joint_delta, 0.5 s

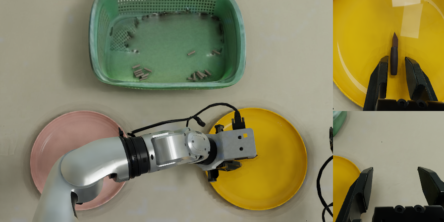R joints 2 -71 -1 15 59 16 30, 337 -319 109, 86 25 -43, 28 -96 -1, 59. L joints -75 8 -83 27 -65 36 -14, 283 -132 24, 12 -63 -76, -98 -19 0, 23. Camera 81 -18 927, 30 3 -95, 11 -99 0

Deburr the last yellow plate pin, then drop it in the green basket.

R500500500500500500500501 L485732580219381598607537
